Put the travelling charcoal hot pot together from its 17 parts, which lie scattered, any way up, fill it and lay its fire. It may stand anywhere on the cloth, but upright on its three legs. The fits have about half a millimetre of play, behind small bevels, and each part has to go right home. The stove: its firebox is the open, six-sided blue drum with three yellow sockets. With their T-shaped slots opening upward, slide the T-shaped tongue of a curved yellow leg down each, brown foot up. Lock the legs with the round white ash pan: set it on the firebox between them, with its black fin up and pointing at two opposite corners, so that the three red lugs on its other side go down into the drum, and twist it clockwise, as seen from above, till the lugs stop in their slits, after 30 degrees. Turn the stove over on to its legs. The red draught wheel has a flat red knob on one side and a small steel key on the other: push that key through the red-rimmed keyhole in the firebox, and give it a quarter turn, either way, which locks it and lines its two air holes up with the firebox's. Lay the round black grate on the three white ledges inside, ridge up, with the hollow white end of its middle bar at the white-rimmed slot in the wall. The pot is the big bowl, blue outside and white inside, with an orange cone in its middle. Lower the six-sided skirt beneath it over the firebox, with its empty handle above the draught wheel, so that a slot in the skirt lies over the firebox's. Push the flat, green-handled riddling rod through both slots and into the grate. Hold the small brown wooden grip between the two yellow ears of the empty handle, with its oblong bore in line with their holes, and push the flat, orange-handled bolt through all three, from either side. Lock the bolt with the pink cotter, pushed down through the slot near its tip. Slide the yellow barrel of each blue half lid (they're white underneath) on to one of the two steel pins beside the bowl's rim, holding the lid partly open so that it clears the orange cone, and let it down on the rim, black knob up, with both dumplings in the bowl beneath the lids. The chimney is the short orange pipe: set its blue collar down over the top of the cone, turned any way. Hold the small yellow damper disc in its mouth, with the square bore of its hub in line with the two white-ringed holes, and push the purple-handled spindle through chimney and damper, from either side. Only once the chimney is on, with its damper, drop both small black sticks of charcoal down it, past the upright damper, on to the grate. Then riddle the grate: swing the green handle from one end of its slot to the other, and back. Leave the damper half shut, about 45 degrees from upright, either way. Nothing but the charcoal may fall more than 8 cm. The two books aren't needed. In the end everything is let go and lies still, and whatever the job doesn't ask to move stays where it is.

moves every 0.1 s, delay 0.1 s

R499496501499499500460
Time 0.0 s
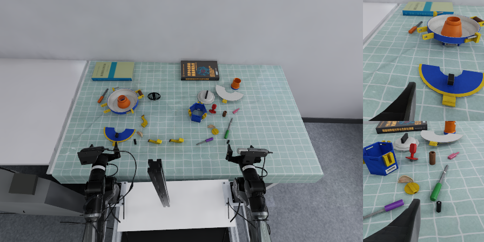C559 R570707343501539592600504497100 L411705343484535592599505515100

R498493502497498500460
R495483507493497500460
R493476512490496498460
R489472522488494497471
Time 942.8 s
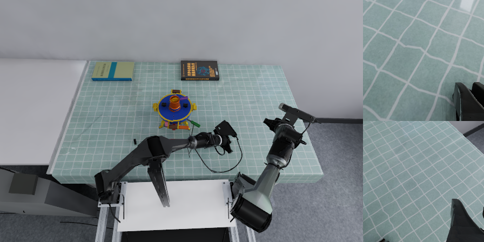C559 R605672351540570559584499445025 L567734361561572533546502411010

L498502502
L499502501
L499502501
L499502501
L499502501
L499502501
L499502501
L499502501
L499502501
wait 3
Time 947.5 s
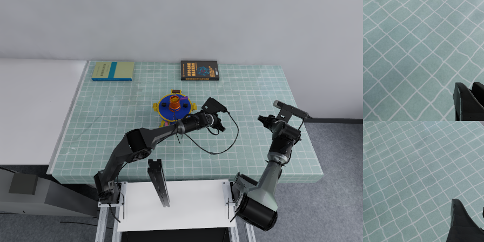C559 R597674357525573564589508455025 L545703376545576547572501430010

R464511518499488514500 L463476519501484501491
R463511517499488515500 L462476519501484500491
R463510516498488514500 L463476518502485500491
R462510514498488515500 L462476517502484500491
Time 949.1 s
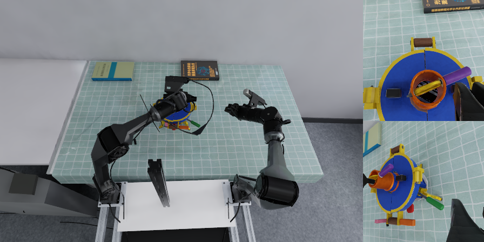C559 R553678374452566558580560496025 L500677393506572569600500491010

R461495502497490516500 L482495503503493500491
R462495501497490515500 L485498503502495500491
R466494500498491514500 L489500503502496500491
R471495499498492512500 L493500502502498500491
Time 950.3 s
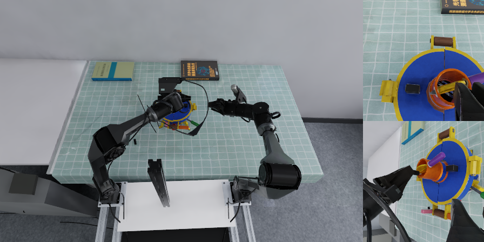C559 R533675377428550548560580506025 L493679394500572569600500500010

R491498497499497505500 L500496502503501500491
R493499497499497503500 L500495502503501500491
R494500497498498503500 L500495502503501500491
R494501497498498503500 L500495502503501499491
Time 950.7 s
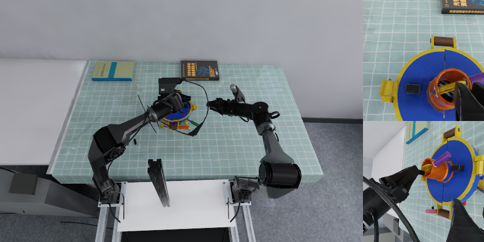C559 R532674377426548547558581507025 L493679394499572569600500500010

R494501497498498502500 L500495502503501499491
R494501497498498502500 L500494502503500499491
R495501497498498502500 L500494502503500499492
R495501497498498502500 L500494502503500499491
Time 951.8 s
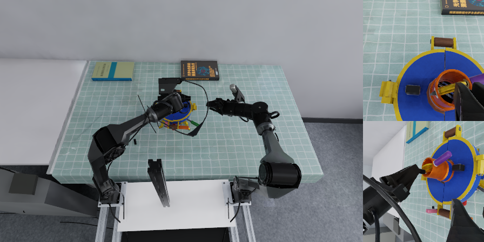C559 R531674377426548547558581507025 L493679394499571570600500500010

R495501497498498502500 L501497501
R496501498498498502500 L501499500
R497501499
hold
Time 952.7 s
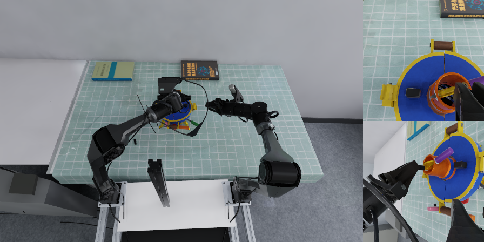C559 R530674377424548545556582507025 L493678394500570571600500500010

L501501499
L501502499
L501503499
L502503499
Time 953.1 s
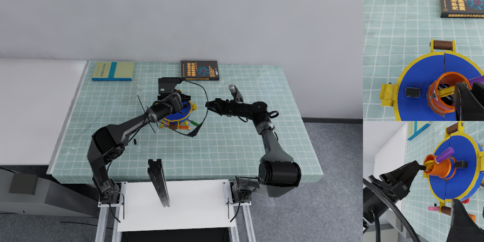C559 R530674377424548545556583507025 L493679394500570571600500500010

L502503499
L501503499
L501504499
L501504500
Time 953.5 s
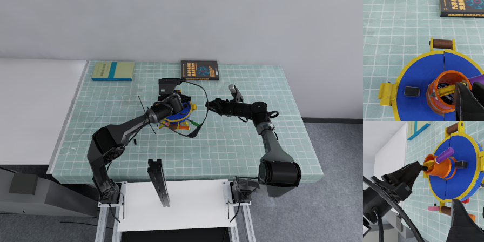C559 R530674377424548545556583507025 L493680394500570571600500500010

L501503500
hold
hold
hold
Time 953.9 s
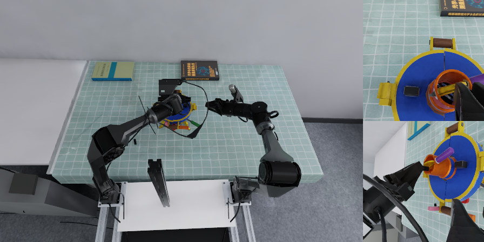C559 R530674377424548545556583507025 L493680394500570572600500500010

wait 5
L500502500
L500503500
L499505501
L500505501
L500505501
L499504501
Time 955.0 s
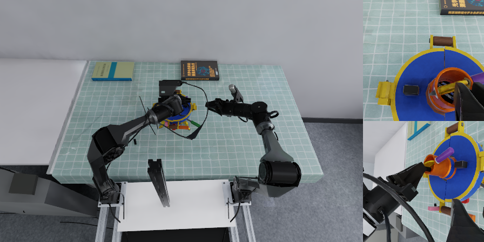C559 R530674377424548545556583507025 L494682394500570571600500499010

L499503501
L499502501
hold
hold
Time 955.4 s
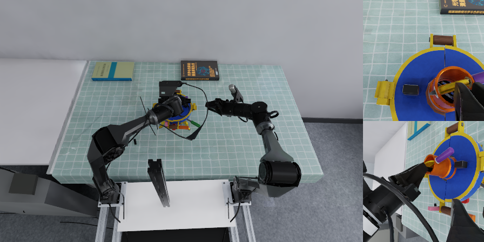C559 R530674377424548545556583507025 L494683394500570572600500499010

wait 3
L499500501499500501514
L499500501499499501508
hold
hold
L498502500
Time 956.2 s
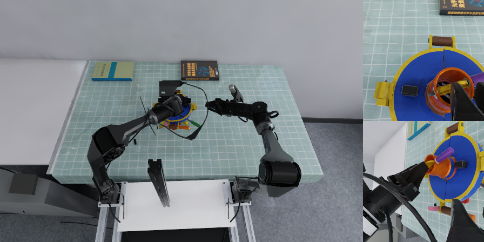C559 R530674377424548545556583507025 L494682394501570572600500499018

L498502500
L499502500
L499502500
L499503500
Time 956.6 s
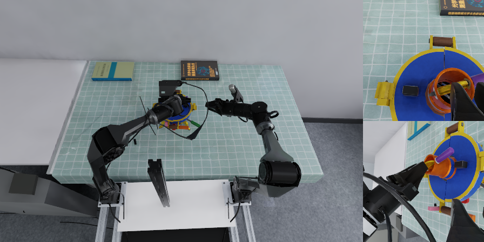C559 R530674377424548545556583507025 L494682394500570572600500500018

L499501497
L499499495
L499493489
L500488484
L501486484
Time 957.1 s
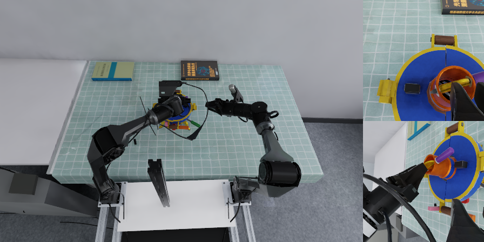C559 R530674377424548545556583507025 L493682393499570571600501500018

L500486487
L500491491
L500494494
L500496496
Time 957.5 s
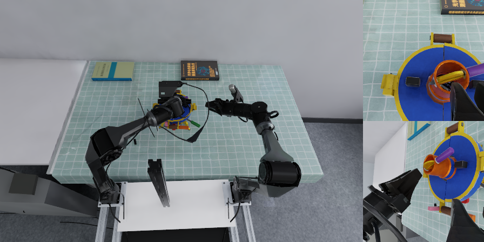C559 R530674377424548545556583507025 L493679390499570572600501500018

L500497497
L500497497
L500497497
L500497497
L500497497
L500497497
L500497497
L501498497
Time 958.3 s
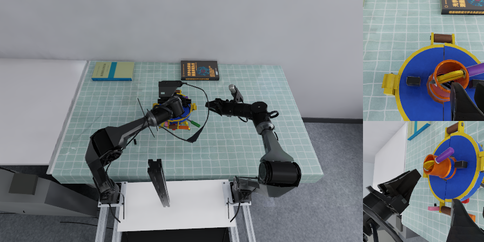C559 R530674377424548545556583507025 L493678389499570571600501500018

L501500498
L500500499
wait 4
L498502500500502502509
L497502499500504504509
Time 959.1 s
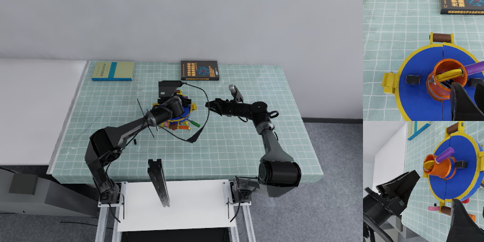C559 R530674377424548545556583507025 L493677389499570571600501500019

L493504496499507508505
L490506494498510512500
L488508492498513515500
L486509491498515517500
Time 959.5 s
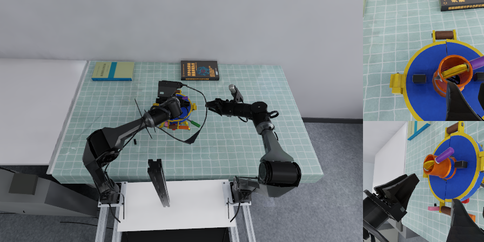C559 R530674377424548545556583507025 L491678387499571571599510492026

L485510490497516517500
L485509490497517517500
L485509491497517517500
L485510491498517517500
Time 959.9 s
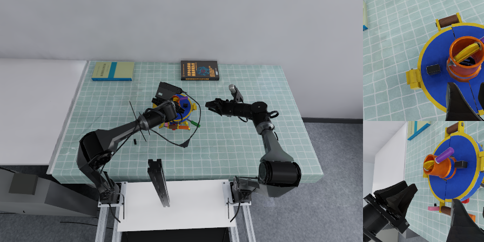C559 R530674377424548545556583507025 L486680383497573568592528474026

L485511491498517517500
L485511491497517516500
L485511491497517516500
L485511490497518516500
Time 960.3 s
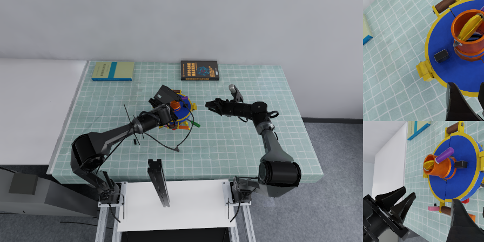C559 R530674377424548545556583507025 L481682379496575566578544456026

L485511490497518516500
L485512490497518516500
L485512490497517516500
L485513489497517516500
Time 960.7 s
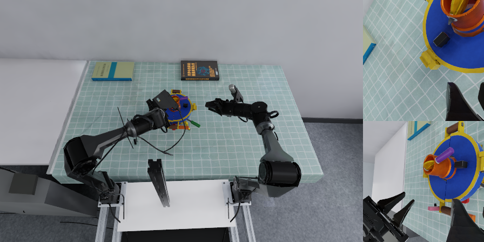C559 R530674377424548545556583507025 L475685375495576565558555440026

L485513489497518516500
L484514489497518515500
L484514489496518515500
L484514488496518515500
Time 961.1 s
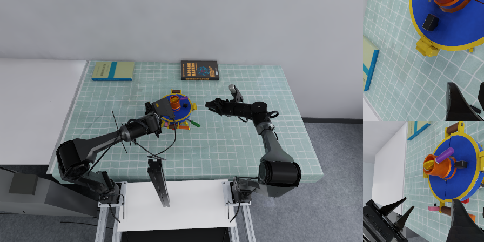C559 R530674377424548545556583507025 L469688370493577563534561429026

L485514488496518515500
L484515488496518515500
L484515488496518515500
L484516487496518515500
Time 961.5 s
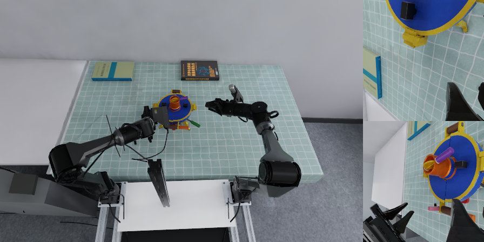C559 R530674377424548545556583507025 L463692366492579561508561421026

L484516487496518515500
L484516487495518514500
L484516487495519514500
L484517486495519514500
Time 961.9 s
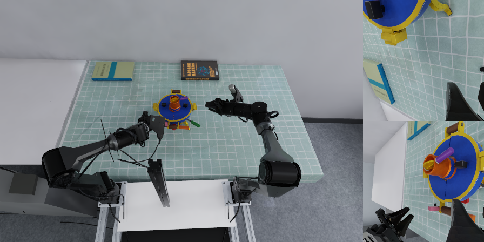C559 R530674377424548545556583507025 L457696361490580559481557420026

L483518486495519514500
L483518486495518514500
L483518486495518514500
L484518486495519514500
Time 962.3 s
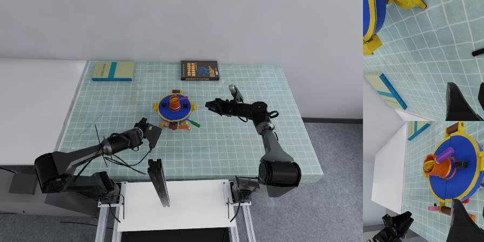C559 R530674377424548545556583507025 L451700356489582557456547424026

L484518485495519514500
L484518485494519514500
L483519485494519514500
L483519485494519514500
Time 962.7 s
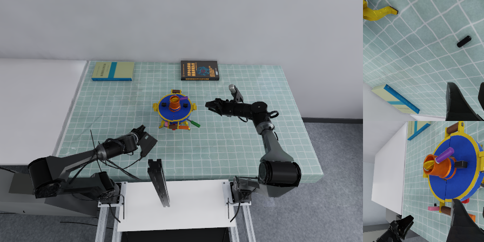C559 R530674377424548545556583507025 L445705351488583554434534433026

L485521488494519513500
L486522492494519513500
L492526503494519513500
L496527511495518512500
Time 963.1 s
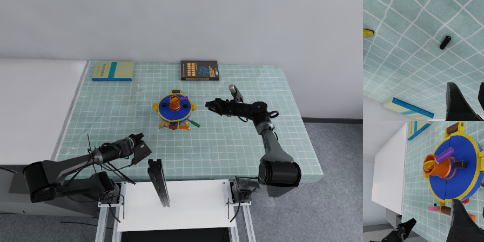C559 R530674377424548545556583507025 L440710348486584552417519448026

L499522512496514509500
L500520512497512508500
L499519511497509507500
L499519510497508506500
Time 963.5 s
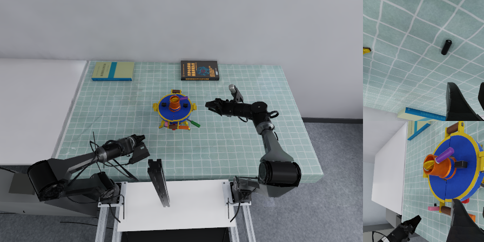C559 R530674377424548545556583507025 L440716351487585551409510460026

L499517509497507506500
L499516507496506505500
L498514505497505504500
L498513505497505504500
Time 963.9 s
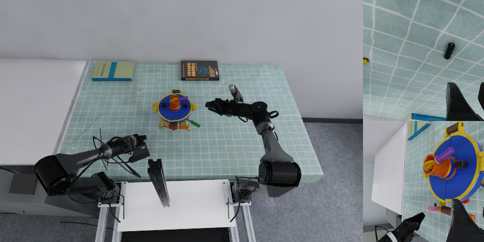C559 R530674377424548545556583507025 L440720354486586550406505466026

L498513505497505504500
L498514505497505504500
L498512503498504503500
L498509501498503502500
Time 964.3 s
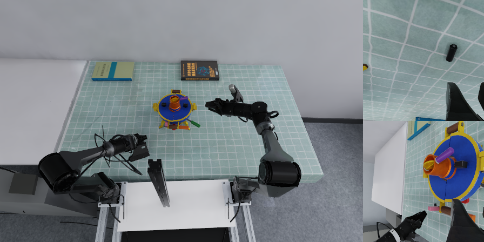C559 R530674377424548545556583507025 L440722356487586549405502470026

L498508500498501502500
L497508499498501502500
L498508499
L498507499
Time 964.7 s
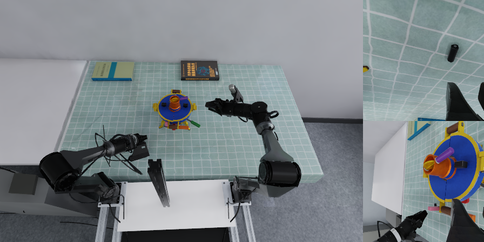C559 R530674377424548545556583507025 L440722356487586549404502471026

L498507499
L498507499
L497507499
L498507499
L498506499
L498505499
L498505499
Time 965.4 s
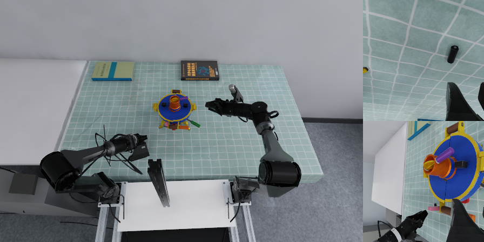C559 R530674377424548545556583507025 L440723356487586548404502471026

L498505499
L498505499
L498505499
L498505499
L498504499
L499502499
hold
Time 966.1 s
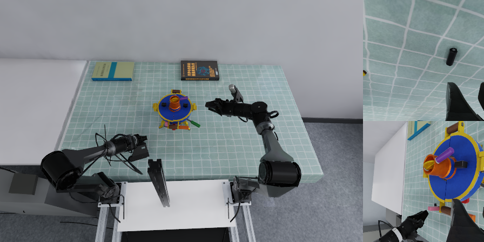C559 R530674377424548545556583507025 L440724356486587548404500471026

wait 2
L500503500
L500505500
L500511500
L500516500
L500520501
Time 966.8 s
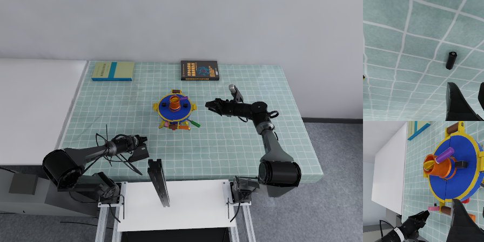C559 R530674377424548545556583507025 L439726356486587547404499472026

L500521502
L500514502
L500512504
L499512505
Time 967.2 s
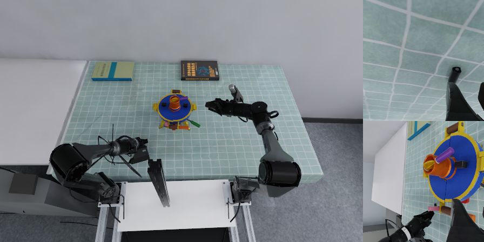C559 R530674377424548545556583507025 L439732356486587548404500473026

L499510505
L499509505
L499508504
L499508504
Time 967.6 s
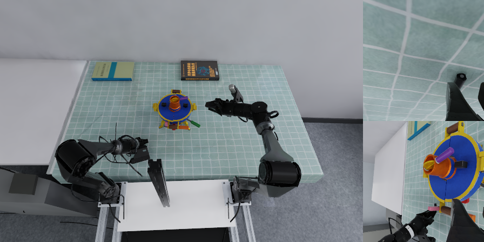C559 R530674377424548545556583507025 L439736358487587548404500473026

L499506503
L499506503
L498506503
L498505502
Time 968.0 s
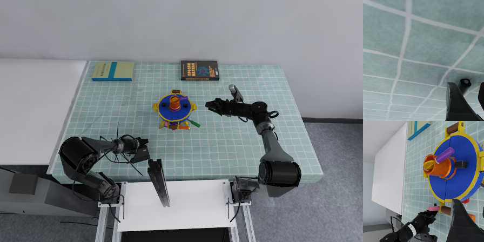C559 R530674377424548545556583507025 L439738359487587548404500473026

L499504502
L500502501
hold
hold
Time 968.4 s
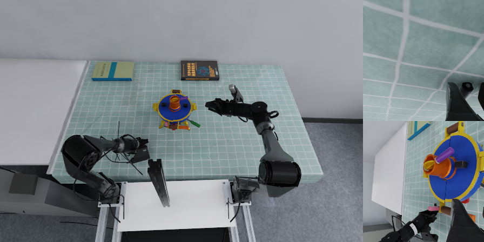C559 R530674377424548545556583507025 L439739359487587548404500473026

hold
L500500500500498500475
L500500500500498500475
L499500500501499500488
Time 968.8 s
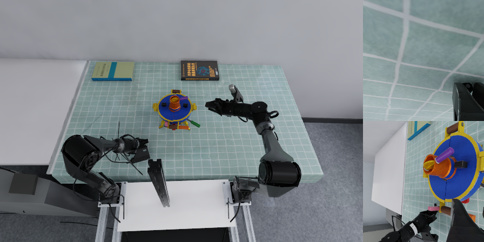C559 R530674377424548545556583507025 L439739359487587548404500472011

L499500501501499500491
L499500500500499501491
L499500500500500501491
hold
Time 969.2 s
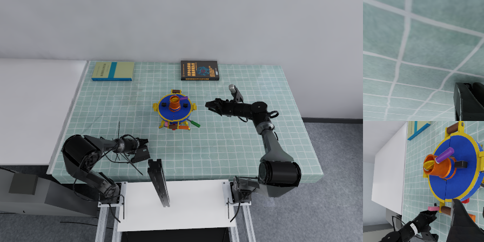C559 R530674377424548545556583507025 L439739360487587548404501471010

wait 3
L499497500
L499494499
L499485499
L500477499
L502471499
